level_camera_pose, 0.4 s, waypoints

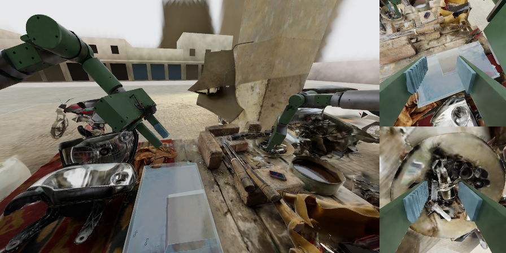R 461 387 596, 4 96 28, 53 -26 81, 48. L -84 179 310, 63 76 -12, -17 -1 -99, 48. Base. Camera 430, 0 42 91, 100 0 0
R615597399504596528553474581048 L479545328563576488483499401048 B500500500

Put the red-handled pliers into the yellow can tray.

R615591399504596528553474581047 L479545328563576489483499401047
